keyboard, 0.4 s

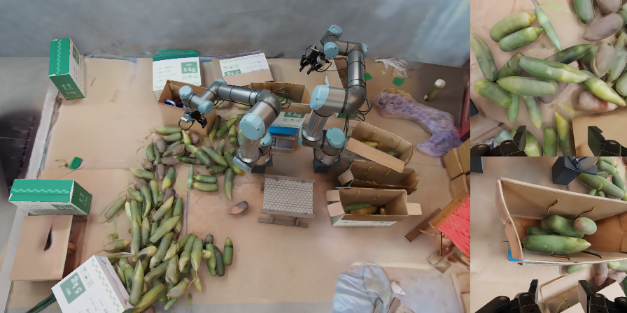R 425 1570 1383, -40 91 -11, -92 -39 7, 50. L -222 1706 1085, 13 99 -2, -84 12 52, 73. Camera 2039, 0 89 45, 100 0 0

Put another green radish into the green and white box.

R> x1 L> d25 f59 s94 k1 q8
